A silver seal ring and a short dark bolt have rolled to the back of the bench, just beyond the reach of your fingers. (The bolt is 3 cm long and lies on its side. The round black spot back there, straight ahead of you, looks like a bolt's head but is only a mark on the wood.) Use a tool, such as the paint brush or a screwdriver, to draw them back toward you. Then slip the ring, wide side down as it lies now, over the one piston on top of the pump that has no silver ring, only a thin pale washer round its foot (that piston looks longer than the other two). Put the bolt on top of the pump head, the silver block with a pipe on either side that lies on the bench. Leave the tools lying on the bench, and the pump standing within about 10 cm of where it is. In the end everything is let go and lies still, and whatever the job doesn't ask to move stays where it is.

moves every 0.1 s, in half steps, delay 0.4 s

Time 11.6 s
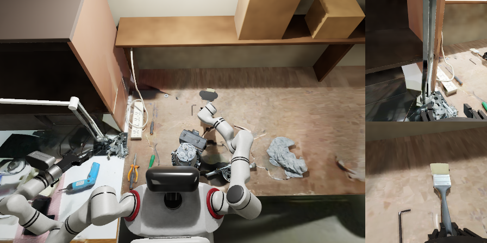C563 R533796418510585553599499483015e555720332 L381739330529560575594498465063e381729244

R524502500502516500490
R532502497500518498490
R541502492500520498490
R541500490500522500490
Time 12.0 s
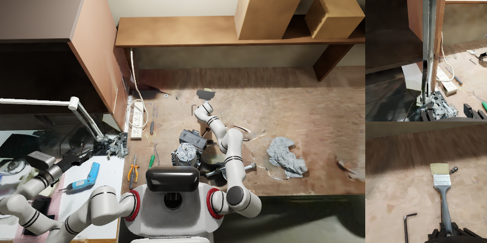C563 R530801422510585552598500481015e545719333 L381739330529560575594498465063e381729244

R547500488500524500490
R549500485500526500490
R549500483498524498490
R547500484500524498490
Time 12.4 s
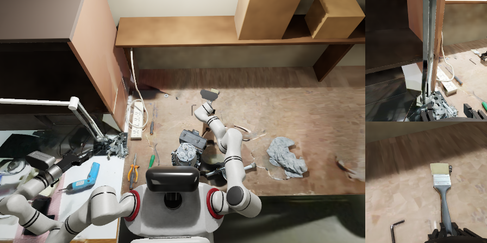C563 R536801422517584551595500468015e544719333 L381739330529560575594498465063e381729244

R544500480500526500490
R542500478500524500490
R542500476500524498490
R542500476500524498490
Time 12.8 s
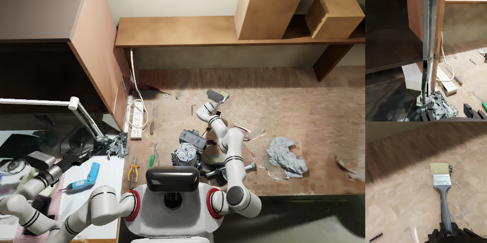C563 R545801419525585547588500453015e545719333 L381739330529560575594498465063e381729244

R540500474500526500490
R540500472500528500490
R535500469498526500490
R535500467498524498490
